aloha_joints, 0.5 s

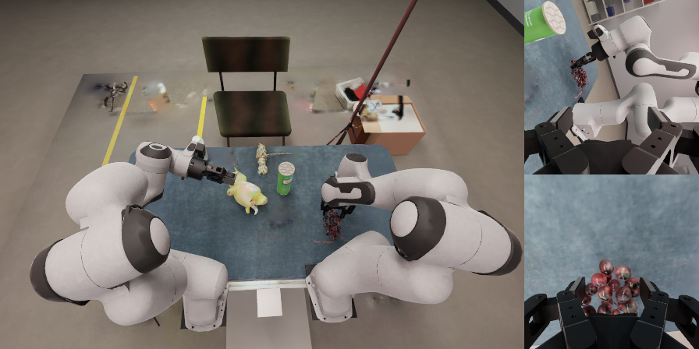R joints 29 -19 -48 -168 -22 137 -29, 249 -303 82, -27 6 -96, -21 -98 0, 60. L joints -16 -18 31 -150 -53 85 15, 307 107 331, -26 -94 -23, -28 -16 95, 85. Camera -134 31 1109, 51 -3 -86, -5 -100 0
[-0.273, -0.321, 0.540, -2.621, -0.927, 1.483, 0.263, 1.00, 0.502, -0.337, -0.833, -2.940, -0.389, 2.385, -0.510, 0.71]

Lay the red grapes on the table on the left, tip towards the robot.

[-0.313, -0.410, 0.424, -2.614, -0.790, 1.628, 0.370, 1.00, 0.500, -0.504, -0.685, -2.952, -0.248, 2.272, -0.135, 0.24]
